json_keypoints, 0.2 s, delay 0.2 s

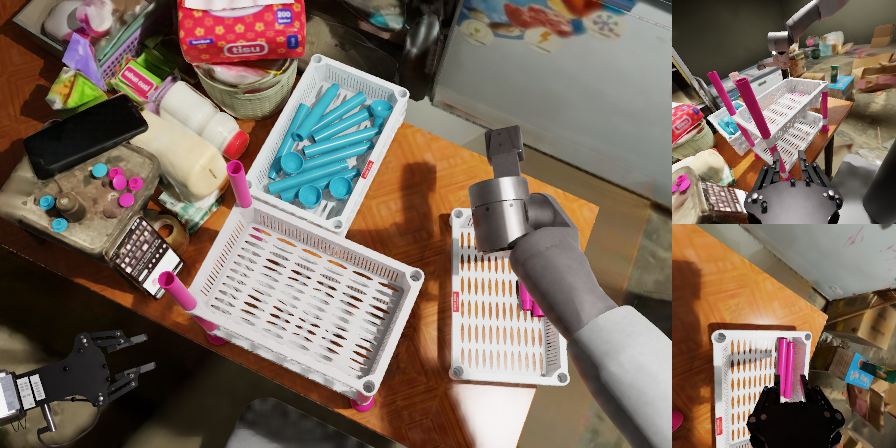R 564 -115 102, 31 -26 -91, 39 -84 37, 29. L 174 281 228, 71 -65 -25, -70 -69 -18, 28. Camera 172 17 1018, 30 14 -94, 43 -90 0
{"right": {"points": [526.7, -83.7, 211.4, 554.6, -94.1, 92.6, 573.9, -135.3, 110.8]}, "left": {"points": [88.0, 359.6, 258.2, 157.1, 264.7, 223.7, 190.4, 297.7, 232.4]}}

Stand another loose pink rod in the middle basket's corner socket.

{"right": {"points": [530.3, -88.4, 195.1, 557.5, -104.5, 76.8, 575.7, -145.4, 96.7]}, "left": {"points": [88.0, 359.3, 258.4, 157.2, 264.6, 223.7, 190.3, 297.4, 232.5]}}
